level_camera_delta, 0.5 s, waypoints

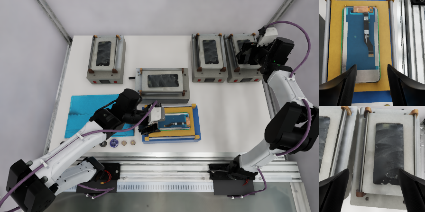R 420 682 511, -9 48 87, 99 -2 12, 83. L -5 689 167, 85 53 -1, 2 -6 -100, 49. Camera 844, 0 94 34, 100 0 0

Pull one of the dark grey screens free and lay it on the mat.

R521493528505505499501 L525479519507498493501
